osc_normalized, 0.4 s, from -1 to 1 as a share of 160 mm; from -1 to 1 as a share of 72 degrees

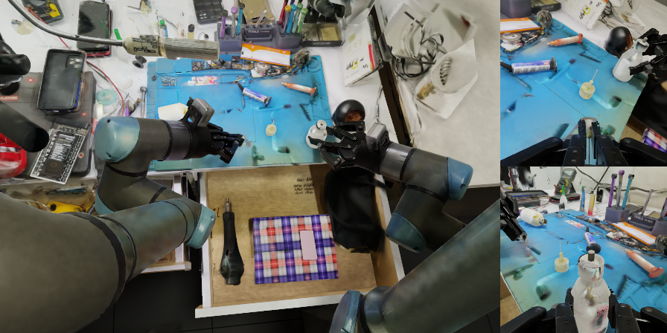R 507 -200 39, 58 66 -47, 75 -66 0, 36. L 501 0 52, 23 -71 -67, -81 -52 27, 9. Camera 193 42 776, 32 -9 -94, -9 -99 6

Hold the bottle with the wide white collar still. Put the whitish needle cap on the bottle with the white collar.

[0.000, 0.000, 0.000, 0.000, 0.000, 0.000, 1.00, 0.010, -0.274, 0.116, -0.139, 0.354, 0.380, 1.00]
